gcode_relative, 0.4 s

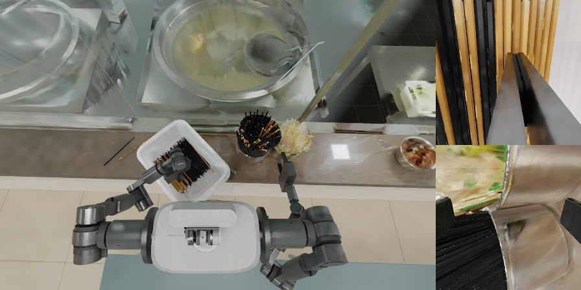R 391 -418 145, 92 1 -40, -40 -1 -92, 94. L 293 208 38, -26 11 -96, -65 71 26, 0. Camera 24 -37 1335, 36 0 -93, -1 -100 0

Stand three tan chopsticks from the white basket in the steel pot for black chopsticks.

T2 G91 G1 X-12.3 Y-13.2 Z1.5
